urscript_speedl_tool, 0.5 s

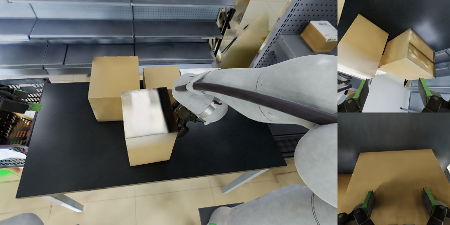R 72 731 409, -46 88 -10, 20 -1 -98, 88. L -369 515 355, 53 77 35, -75 24 62, 88. Camera 862, 8 83 55, 99 -10 0

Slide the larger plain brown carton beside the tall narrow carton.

speedl(in_tool([-0.130, 0.011, 0.067, 0.05, 0.01, 0.09]), a=5) # right
rq_move(0) # right
speedl(in_tool([0.105, -0.018, -0.087, 0.13, -0.09, -0.70]), a=5) # left
rq_move(0) # left
